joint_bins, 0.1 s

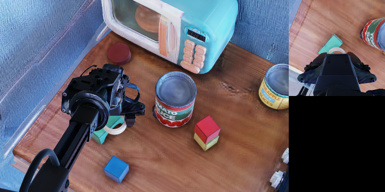R joints 20 18 16 1 48 -14, 332 126 69, 10 5 -99, 55 -84 1, 40. Camera 94 -88 781, 37 24 -89, 55 -84 0

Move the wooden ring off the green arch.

123 128 129 128 127 123 0
